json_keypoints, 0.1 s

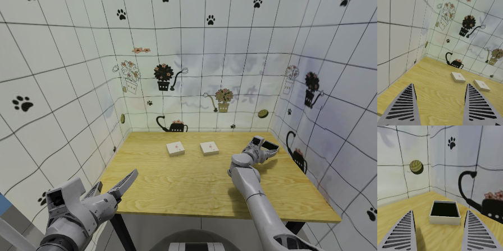R 542 -390 53, 69 -67 -27, -69 -73 2, 118. L 218 265 184, 94 2 -34, 13 -94 31, 118. Base. Camera -122 26 596, 86 0 -52, 0 -100 -1
{"right": {"points": [459.1, -309.9, 86.0, 589.9, -339.7, 51.8, 494.9, -440.0, 54.5]}, "left": {"points": [105.1, 262.8, 225.8, 226.6, 199.3, 205.6, 208.9, 329.9, 163.3]}, "base": [0.0, 0.0, 0.000]}

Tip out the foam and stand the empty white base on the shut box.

{"right": {"points": [462.0, -310.8, 82.6, 593.2, -341.7, 49.2, 495.6, -442.0, 51.4]}, "left": {"points": [105.1, 262.8, 225.9, 226.6, 199.4, 205.7, 208.9, 330.0, 163.4]}}
